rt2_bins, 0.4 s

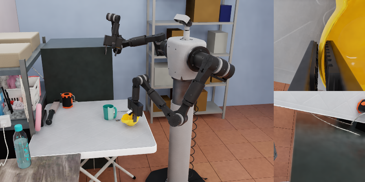R 464 -393 408, 25 3 -97, 97 2 25, 80. L 447 151 61, 2 -9 -100, 17 -98 9, 6. Camera 977 1683 861, -32 -88 -34, -94 34 0

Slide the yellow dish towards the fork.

0 128 128 128 128 128 128 0 127 127 128 128 128 129 142
